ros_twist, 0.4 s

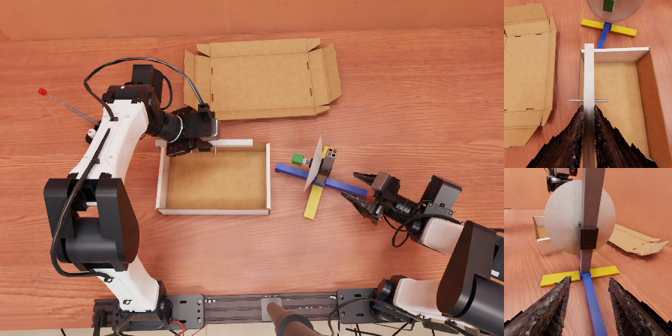R 261 -202 86, 58 78 -24, 81 -57 11, 49. L 367 134 127, 3 -61 -79, -100 4 -6, 14. Camera 38 30 885, 33 0 -95, -3 -100 -1

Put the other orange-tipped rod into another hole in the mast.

right_twist: {linear: {x: 0.001, y: -0.005, z: 0.005}, angular: {x: 0.00, y: 0.00, z: -0.02}}
right_gripper: {position: 0.050}
left_twist: {linear: {x: -0.005, y: 0.002, z: -0.047}, angular: {x: 0.00, y: 0.02, z: -0.02}}
left_gripper: {position: 0.000}
